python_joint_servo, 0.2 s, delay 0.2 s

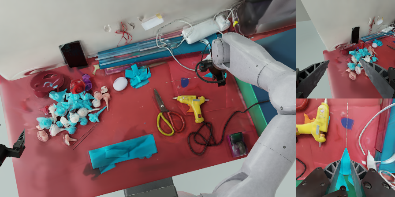R joints 11 -44 -54 -76 38 14 46, 433 -339 64, 1 1 -100, 100 -6 1, 19. L joints 139 -42 -135 -113 -39 28 -38, 359 397 203, 75 -31 -58, -40 -92 -2, 83. Camera 111 -6 1274, 23 -5 -97, -23 -97 0
right.servo_j([0.188, -0.760, -0.951, -1.321, 0.663, 0.248, 0.807])
right.gripper.move(0.019)
left.servo_j([2.425, -0.740, -2.353, -1.965, -0.686, 0.496, -0.658])
left.gripper.move(0.083)

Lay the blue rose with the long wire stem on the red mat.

right.servo_j([0.032, -0.816, -0.935, -1.143, 0.686, 0.158, 0.769])
right.gripper.move(0.009)
